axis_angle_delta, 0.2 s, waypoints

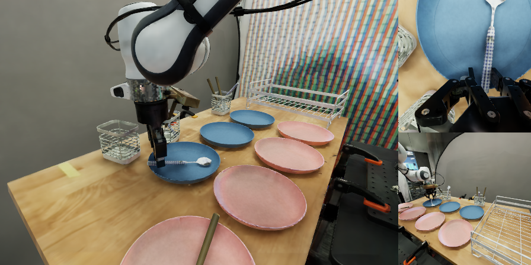R 592 362 35, -4 -5 -100, -89 45 1, 30. Camera 230 630 319, 59 -69 -42, -75 -66 3

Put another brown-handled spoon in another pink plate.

position: -0.2 0.1 0.1; rotation: 0.87 0.44 -0.20 0.5; gripper: 3.0
